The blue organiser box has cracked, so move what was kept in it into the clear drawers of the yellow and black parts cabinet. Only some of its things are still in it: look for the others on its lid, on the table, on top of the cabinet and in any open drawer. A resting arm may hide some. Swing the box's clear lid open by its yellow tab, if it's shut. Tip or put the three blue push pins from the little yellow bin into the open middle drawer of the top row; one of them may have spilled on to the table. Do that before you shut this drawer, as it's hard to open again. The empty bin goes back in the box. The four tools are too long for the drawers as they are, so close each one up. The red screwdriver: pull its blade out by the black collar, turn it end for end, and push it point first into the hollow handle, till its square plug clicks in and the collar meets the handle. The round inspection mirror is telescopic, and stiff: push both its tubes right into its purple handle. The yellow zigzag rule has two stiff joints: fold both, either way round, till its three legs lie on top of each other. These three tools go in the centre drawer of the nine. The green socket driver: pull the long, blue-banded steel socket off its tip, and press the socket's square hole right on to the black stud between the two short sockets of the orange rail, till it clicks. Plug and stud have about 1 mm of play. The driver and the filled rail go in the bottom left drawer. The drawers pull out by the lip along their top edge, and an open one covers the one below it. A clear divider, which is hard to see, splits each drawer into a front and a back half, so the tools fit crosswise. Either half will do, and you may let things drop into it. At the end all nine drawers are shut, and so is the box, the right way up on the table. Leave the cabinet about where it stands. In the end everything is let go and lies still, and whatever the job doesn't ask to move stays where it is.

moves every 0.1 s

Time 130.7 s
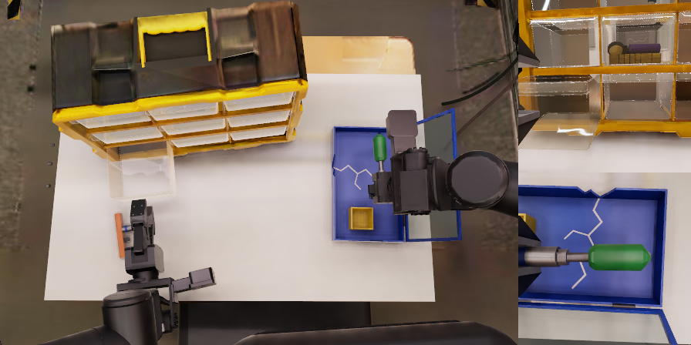C579 R560727282502600508600498507019e621621250 L445720275487515598503599485043e408643206

R489489498511469497490e502498499 L515496477491495489500
R487491497511467497490 L523491482484492481500
R486491496512467497490 L528489488479489476500
R486491497512467497490 L533483493479488474500
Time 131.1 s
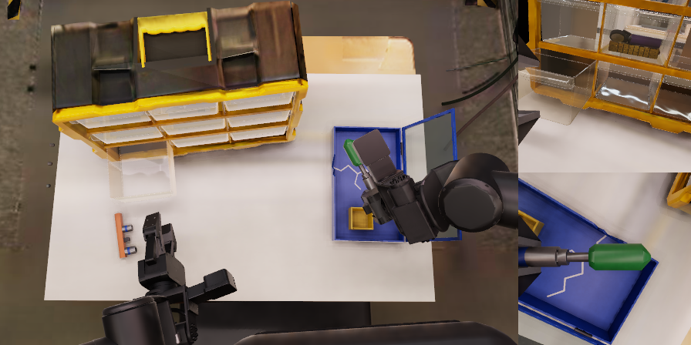C579 R555724281498597526585488551019e622620250 L455718268483544588533587463043e405640202

R486491496511467497490 L533483493479488474500
R485491497512466497490 L532483494479489474500
R484491497512466497490e501498500 L532484495479489475500
R484491495511467497490e502497500 L531484495479488475500
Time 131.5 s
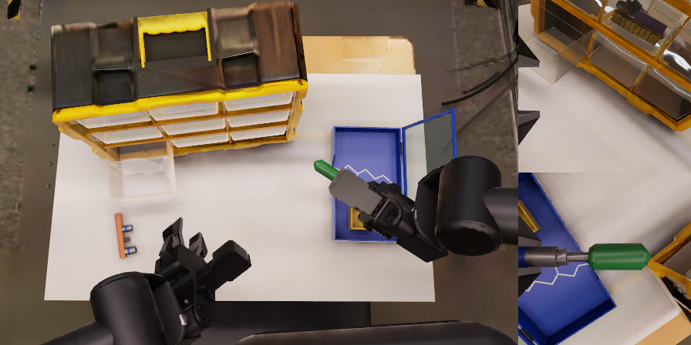C579 R549721280486591539550472582019e622618252 L468714263493575566568552448043e404639200

R484491495511468498490 L532483496479487474500
R484491496512467498490 L531483496479487475500
R484491497512467497490 L530484497479488475500
R482490496511467497490 L530485496479488475500
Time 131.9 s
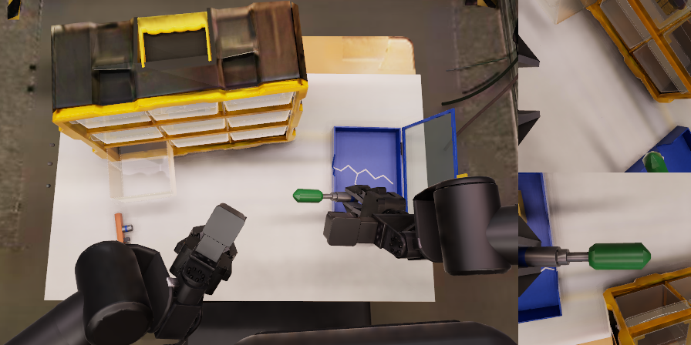C579 R542717279468584543506456590019e622614255 L483708259517591538587504452043e407642197

R480490497511466498490e499486511 L529485497479487476500e518513492
R480490498512466499490e498485511 L530486496478487476500e519514493
R480491497512467499490 L530487496478487475500
R478491498511467499490 L528488496478487476500
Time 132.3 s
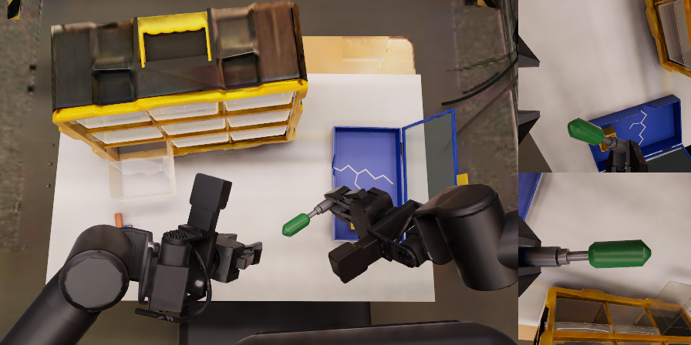C579 R532713277448577536465442573019e619608261 L496701255547587514587458473043e413646195

R478490500511466499490 L527489495478488477500
R478490502512466500490 L523491496482490480500
R477490502512466500490 L519493498485491484500
R477491502511467499490 L513496498490494490500
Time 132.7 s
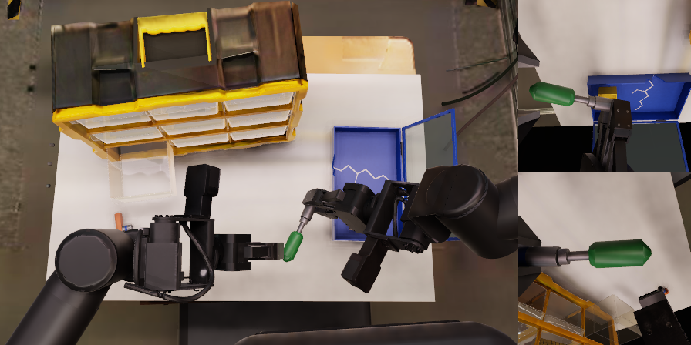C579 R521709275433572518437432538019e611600271 L506697253568574502574432497043e417648194

R477490503511468500490e476484520 L508498499494497494500
R481491504510473500490e480488515 L504499500497498497500
R485493505508479500490
R489495504506486500490
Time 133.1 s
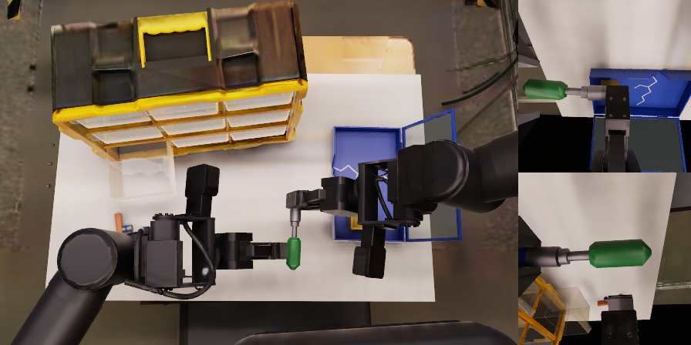C579 R514706275429571501430429505019e602595277 L507697253570571501571430501043e418648194

R493497503504491500490
R497498501501496500490
R499499502
R500499502
